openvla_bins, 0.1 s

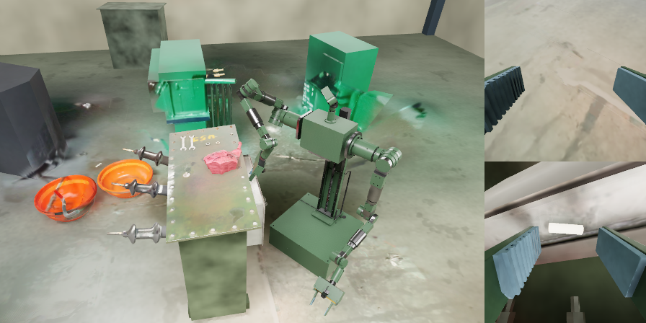R 54 87 2045, -41 68 61, -17 60 -78, 52. L 423 810 1882, -51 86 -6, -72 -38 58, 86. Base. Head -43 36. Camera 1218, 0 -81 -59

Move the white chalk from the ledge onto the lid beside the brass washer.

127 130 130 128 128 128 156 128 128 128 128 128 128 255 128 128 128 128 128
